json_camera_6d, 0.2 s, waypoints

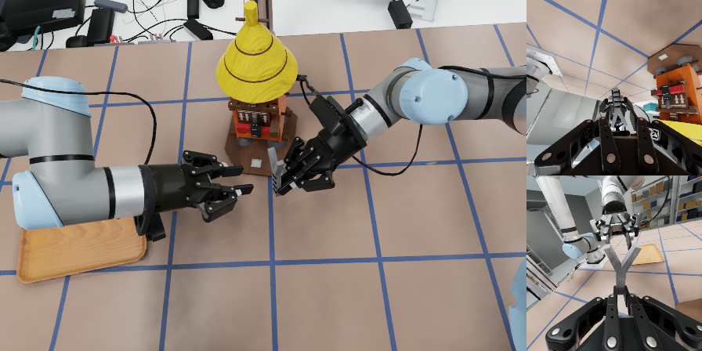R 37 20 658, -76 62 19, -39 -68 63, 16. L -39 8 599, 84 -8 54, -42 -73 54, 42. Camera 798, -5 -42 -91
{"right": {"position": [0.037, 0.020, 0.658], "rotation": [-0.517, -0.403, -0.755, -0.387, -0.677, 0.626], "gripper": 0.016}, "left": {"position": [-0.039, 0.008, 0.599], "rotation": [-0.351, 0.674, 0.650, -0.415, -0.734, 0.537], "gripper": 0.042}}

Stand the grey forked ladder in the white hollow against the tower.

{"right": {"position": [0.029, 0.021, 0.658], "rotation": [-0.483, -0.394, -0.782, -0.398, -0.696, 0.597], "gripper": 0.000}, "left": {"position": [-0.039, 0.008, 0.599], "rotation": [-0.346, 0.677, 0.650, -0.418, -0.731, 0.539], "gripper": 0.042}}
